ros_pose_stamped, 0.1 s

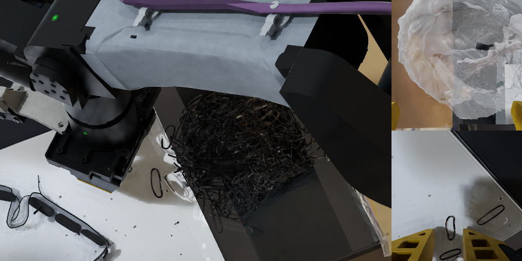R 281 -60 26, -1 -1 -100, 69 -72 0, 21. L 275 347 309, 50 0 -87, 1 -100 0, 93. Camera -61 -3 889, 36 -15 -92, -38 -92 0
right_pose: {position: {x: 0.2808, y: -0.0604, z: 0.0261}, orientation: {x: 0.928, y: 0.374, z: -0.006, w: 0.003}}
right_gripper: {position: 0.0207}
left_pose: {position: {x: 0.2748, y: 0.3474, z: 0.3090}, orientation: {x: 0.966, y: 0.004, z: 0.258, w: 0.001}}
left_gripper: {position: 0.0930}

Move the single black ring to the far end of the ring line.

right_pose: {position: {x: 0.2850, y: -0.0678, z: 0.0588}, orientation: {x: 0.958, y: 0.284, z: 0.040, w: 0.000}}
right_gripper: {position: 0.0212}
left_pose: {position: {x: 0.2748, y: 0.3473, z: 0.3091}, orientation: {x: 0.966, y: 0.004, z: 0.259, w: 0.001}}
